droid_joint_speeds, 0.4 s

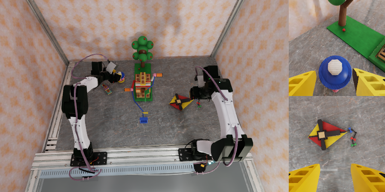R joints -3 70 75 -71 -1 -2, 267 -313 216, 39 0 -92, 0 -100 0, 45. L joints -3 122 83 0 32 23, 541 157 93, 59 -60 -53, -71 -71 1, 52. Camera -175 4 956, 52 -3 -85, -5 -100 0

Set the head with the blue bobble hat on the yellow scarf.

[0.00, 0.00, 0.00, 0.00, 0.00, 0.00, 0.51, -0.03, 0.06, 0.00, 0.08, -0.05, -0.05, 0.45]
